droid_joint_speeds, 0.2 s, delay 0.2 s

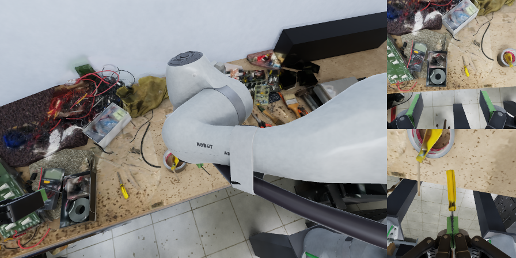R joints 51 9 -14 -118 13 111 18, 376 9 198, -30 -1 -95, 22 -97 -6, 3. L joints 5 -62 7 -160 1 126 10, 353 388 389, 47 -1 -88, 0 -100 1, 88. Camera 214 77 775, 43 -13 -89, -30 -96 0

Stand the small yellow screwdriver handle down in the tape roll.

[-0.22, 0.28, 0.03, 0.17, 0.69, -0.05, 0.49, 1.00, 0.00, 0.00, 0.00, 0.00, 0.00, 0.00, 0.00, 0.00]
